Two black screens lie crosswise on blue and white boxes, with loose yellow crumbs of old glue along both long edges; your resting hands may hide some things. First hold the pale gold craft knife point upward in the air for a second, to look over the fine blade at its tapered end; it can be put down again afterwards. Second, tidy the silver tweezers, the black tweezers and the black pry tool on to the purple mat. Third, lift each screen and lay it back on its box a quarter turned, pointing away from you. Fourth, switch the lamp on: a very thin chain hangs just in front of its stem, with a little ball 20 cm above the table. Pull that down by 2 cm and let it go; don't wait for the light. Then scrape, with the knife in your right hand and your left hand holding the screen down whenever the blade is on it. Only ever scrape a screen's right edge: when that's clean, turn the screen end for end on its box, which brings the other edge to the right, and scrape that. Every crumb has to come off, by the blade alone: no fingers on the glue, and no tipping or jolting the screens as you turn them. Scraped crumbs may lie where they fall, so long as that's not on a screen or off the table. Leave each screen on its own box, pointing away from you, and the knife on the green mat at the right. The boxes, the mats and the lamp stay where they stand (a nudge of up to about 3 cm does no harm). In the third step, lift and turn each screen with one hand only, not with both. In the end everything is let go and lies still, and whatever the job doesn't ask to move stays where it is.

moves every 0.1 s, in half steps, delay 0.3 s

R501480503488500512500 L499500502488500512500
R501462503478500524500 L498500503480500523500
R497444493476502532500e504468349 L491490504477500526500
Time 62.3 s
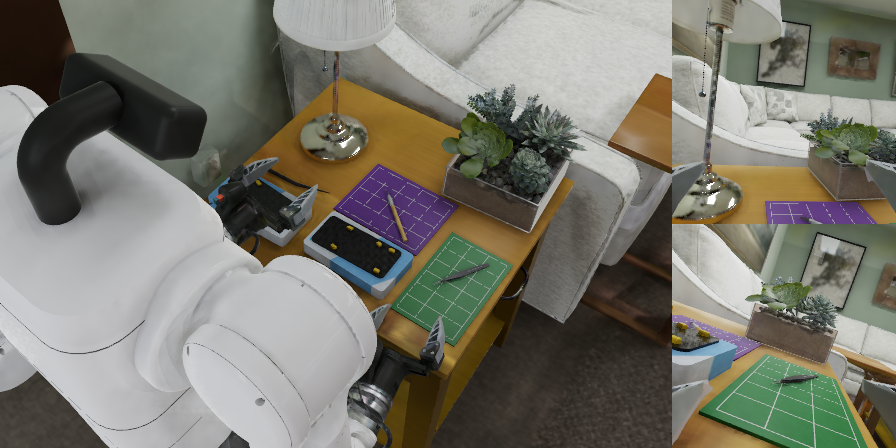C550 R536761421546493589583469454105e496693319 L484728473570486570569488428105e394692367

R492442490473502533500e505464378 L488492505477498526500
R488440500475502530500 L486490508477498526500
R494444506477502526500 L487490511477500526500
R497450512479504527500 L485486517478500524500
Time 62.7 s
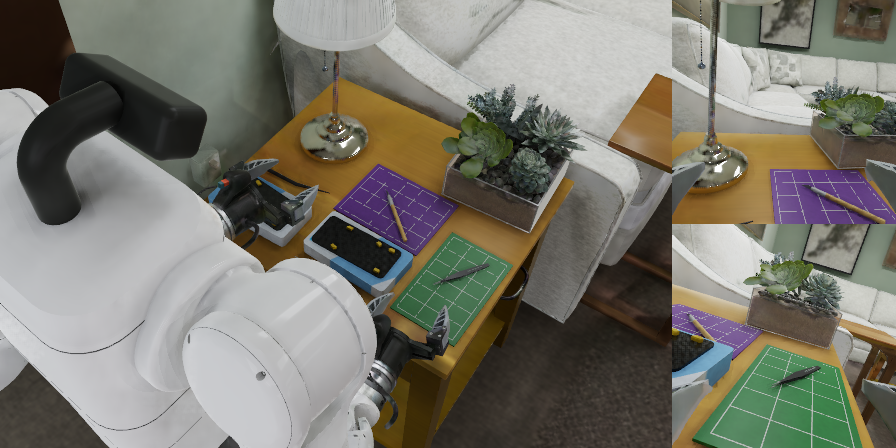C550 R537754423547518586587477457105e497689300 L483730474570512570571488431105e388689363

R500448516479506527500 L484488519478500524500
R498448522477506526500 L485486521478500524500
R500446528478508524500 L486482524478498524500
R501444533481510524500 L487482525478498524500
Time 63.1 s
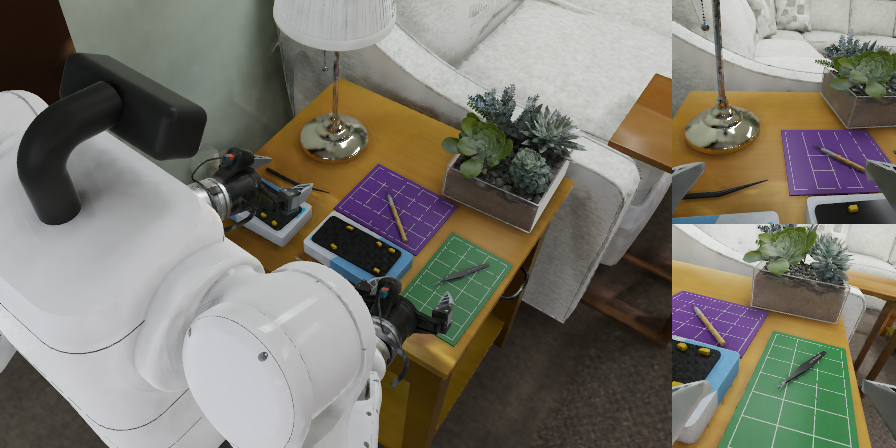C550 R536746424544540580589485458105e497686292 L480731475566536566573490433105e385688364

R503446534481510524500 L489480526478500524500
R502450536481512524500 L489480526480500525500
R504452537485512521500 L491480527482500522500
R501462533494508515500 L499482521490500513500
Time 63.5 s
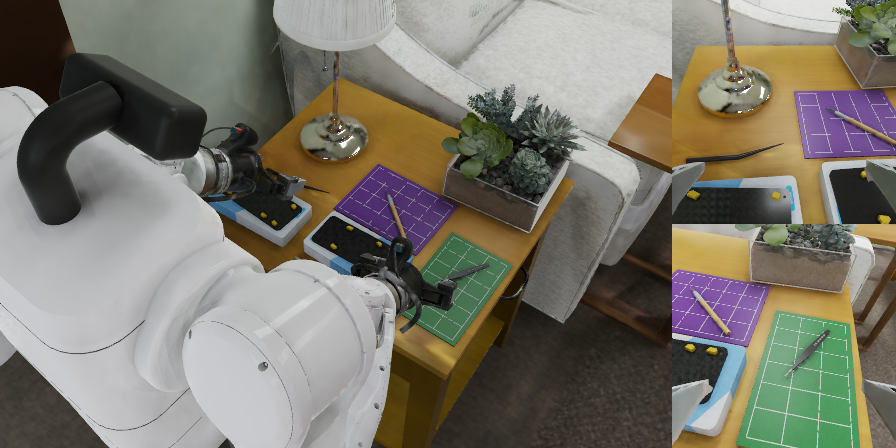C550 R535739427538566565589494454105e496690301 L476731478554563556576492435105e385690376

R507468527492506509500 L486498515488502521500e430442637
R510480515483506509500 L487500513487502522500
R517476515484506507500e592482557 L487496518490502520500e473442612
R519476516491504504500e559486542 L493494516495502513500e489460570
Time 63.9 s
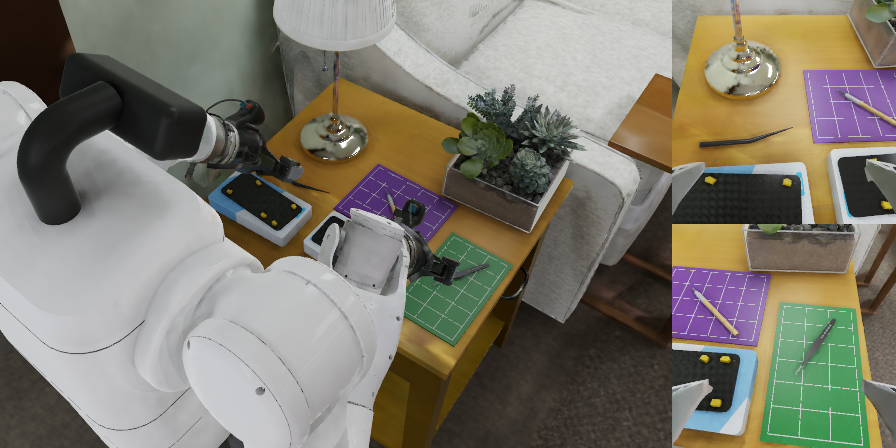C550 R534734431532577555586501448105e501692315 L475729481546575547577492437105e382686395

R516482512491504504500 L495496513493500512500
R507488509486508508500 L495498509489500514500
R501486514486508512500e524486561 L495494513488500516500e510448578
R501484517490506508500e532484544 L496492514492500514500e506454564
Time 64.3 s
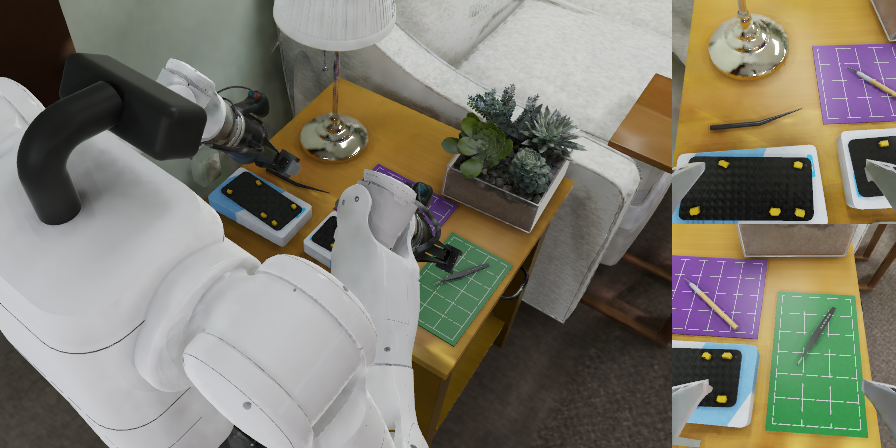C550 R536731432530584545583500445105e514689324 L473730482538583540578495437105e377677414

R509486512485508510500 L494490518489500519500
R509490505476512513500 L497496510481500524500
R567476498481512496500e643372550 L500488519492502514500e527454556
R573462513498508487500e561434522 L502486520e506474525
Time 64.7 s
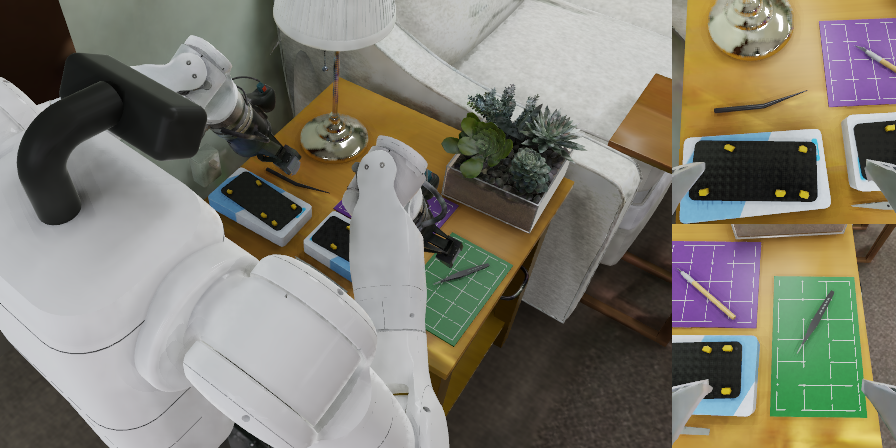C550 R527732434518592535581506442105e523683334 L472731482527591530578497437105e380669426

R527482509 L498496508
R506498501
hold
hold
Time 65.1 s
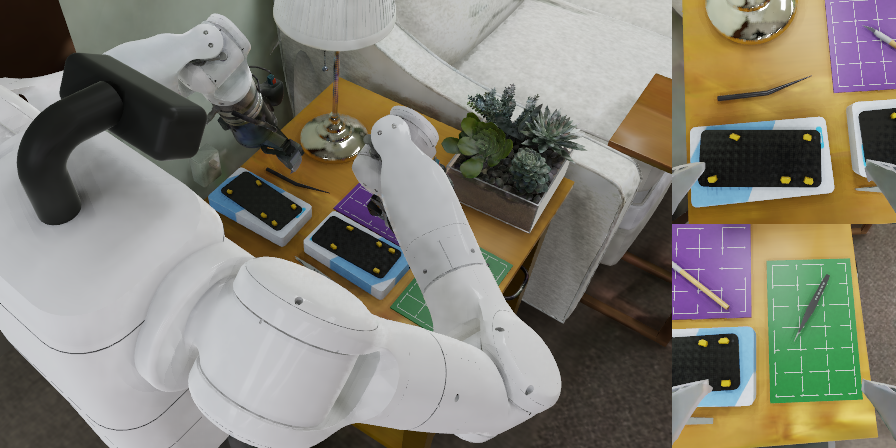C550 R536729434522594527578500437105e543668340 L472729484522594526577500437105e384664433

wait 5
R500504504502490501460 L502502501503514507460
R498508511504482500460 L502504504505530512460
R503518518504480498460 L501508514505536515460e504402556
R499526525504480498460e519474507 L496508526507536516460
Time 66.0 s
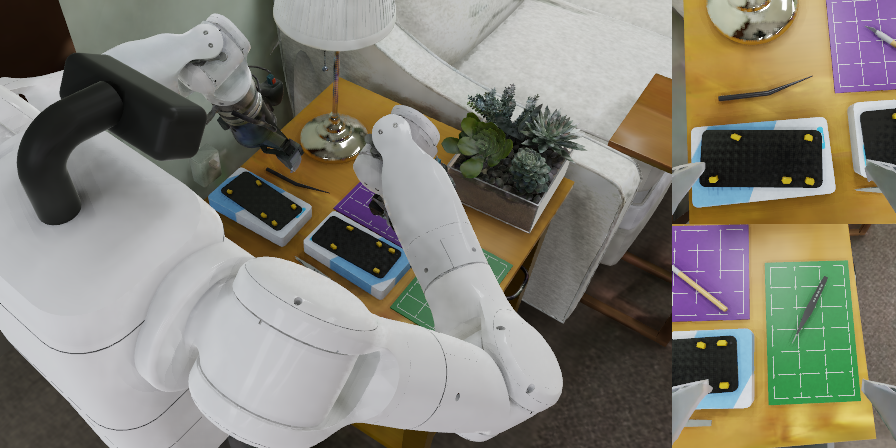C550 R536729434521594527579500438098e543667340 L472730484522594526576500435099e384662434

R500534535504480498469e517472519 L499512532510536515471
R514528548504480493484 L504516533508536514487
R507534551504482493500 L507522532506536513500
R493540551505482496500 L508524533506536513500
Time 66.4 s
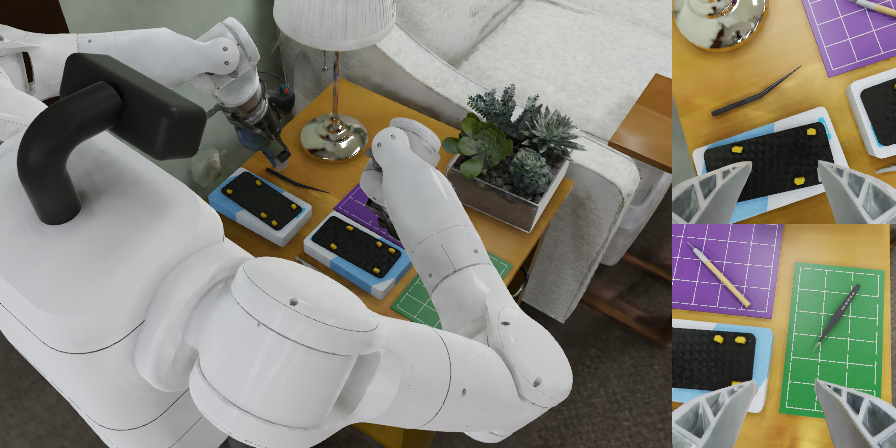C550 R534735440516593534588502453033e545665341 L473733486519595524554510416033e386646443

R491540550504482498500 L509528531505534512500
R493540551504482498500e493484540 L510532529503534511500
R494540553505484496500e492482544 L508534533503536514500e558468520
R501534557506484494500 L508534533503536514500e563470519
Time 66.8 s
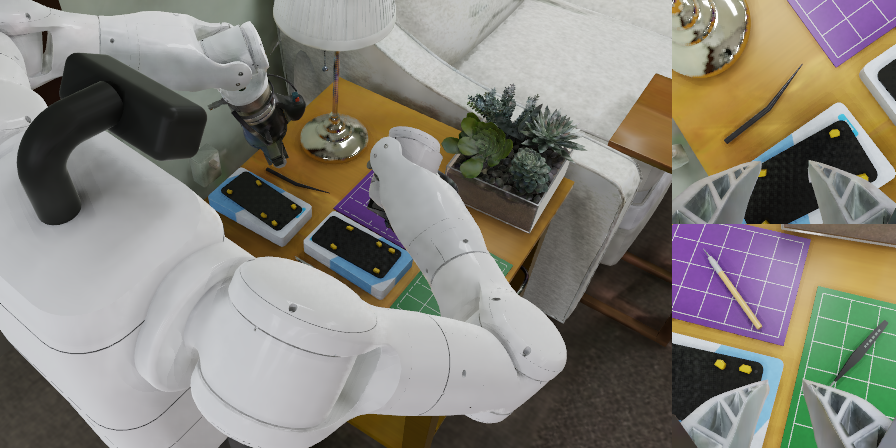C550 R535743450514591538594500465029e544663347 L474739492517596523529517406032e394639448

R497534556506482494500 L508528537506536513500
R493538554506482494500 L509528536505534512500
R494520534504490498500 L505518519502520508500
R494516529504490498500 L502514515503518507500
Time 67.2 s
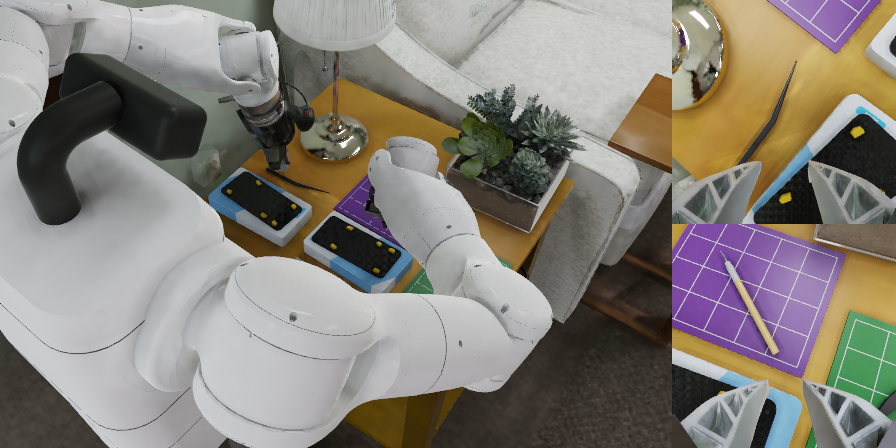C550 R534752460512589543597499476029e541661355 L476746498515597521501521402032e404636451

R494522534505488496500 L505518515503524507500
R496526530503488495500 L503518514500522507500
R492518530504488498500 L505514512500520507500
R495514525504488498500 L505510512503518507500
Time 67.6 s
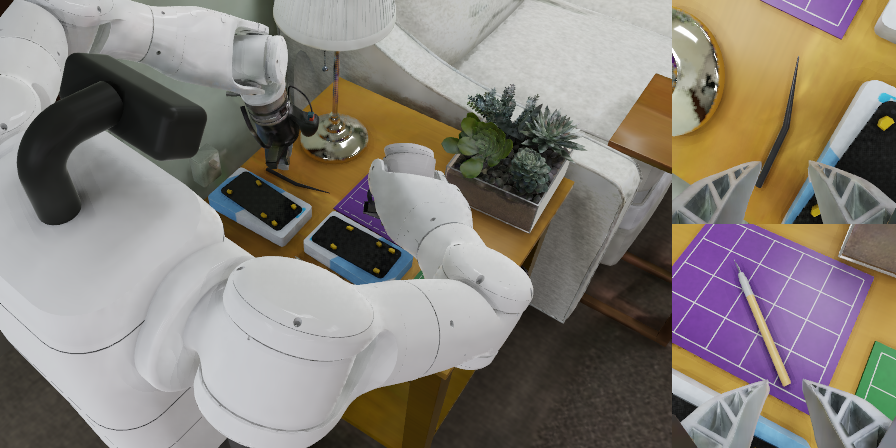C550 R534757466510588546599498483029e538661360 L477750502513597520485522404032e411635452

R496512519502490497500 L503510507502516504500
R496510514502494497500 L501508505501514503500
R495506513502494497500 L500506504500510504500
R493504508 L503504502501506503500
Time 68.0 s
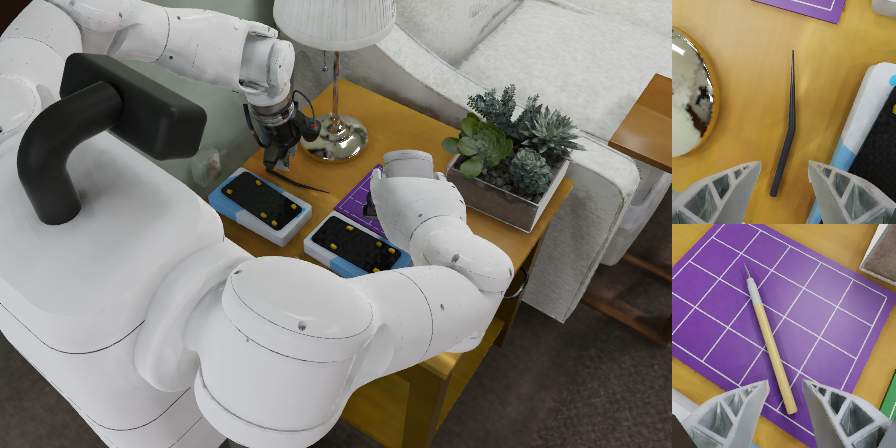C550 R534762471508587549600496492029e534660365 L478753504512597519469522408032e416636452

R495504509503494499500 L503504502501510503500
R495506509504490498500 L501506503500516504500
R499508506503490495500 L501506503501518505500
R497506510505490496500 L503504502501518505500
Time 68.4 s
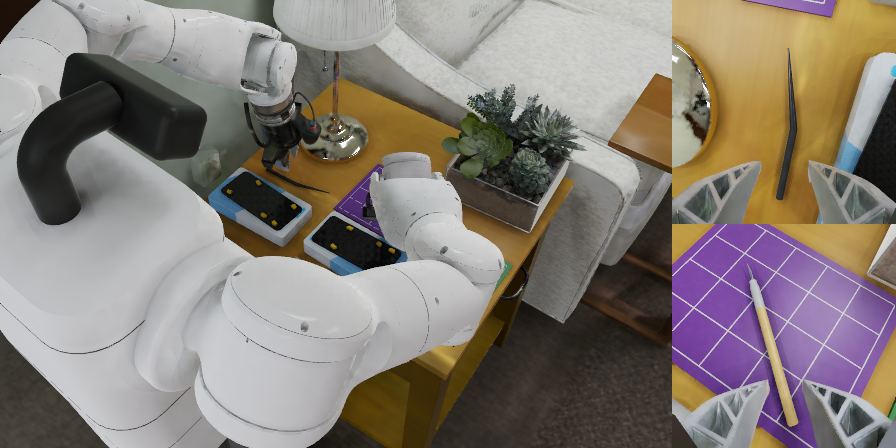C550 R533763473507586551600495496029e532660366 L478754505511598518462521410032e419636451

R496504507501494498500 L503502499501512503500
hold
R495498504
R495498501
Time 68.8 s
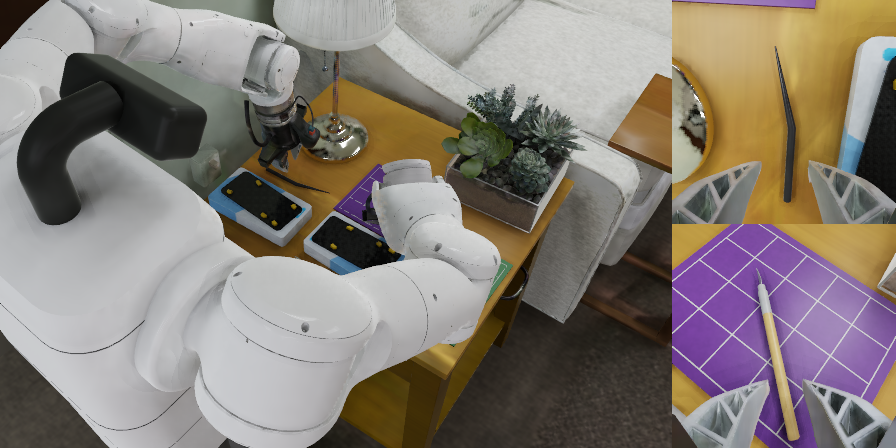C550 R533765473506585553600492501029e531661367 L478755505510598518451520415032e420636451

R497498501
R497500501
hold
hold
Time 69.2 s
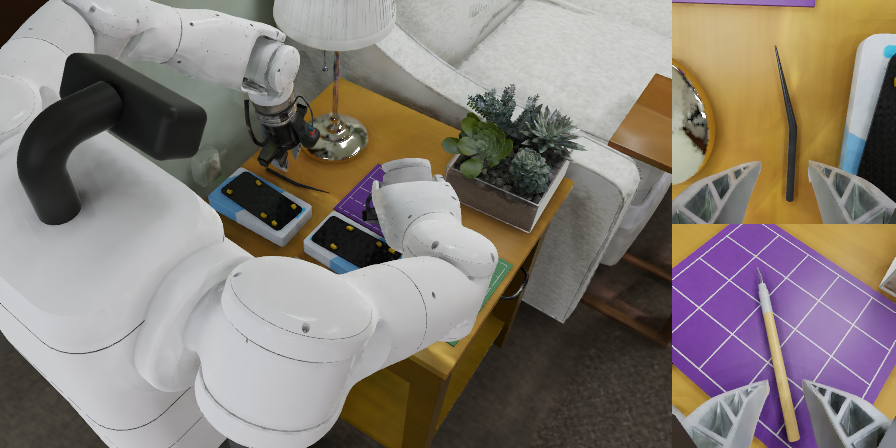C550 R533764474506585553600493502029e531660368 L478755505510598518451520415032e421636451

hold
R501504503
R501506505
R497508505
R494510506
R495512504
R495510504
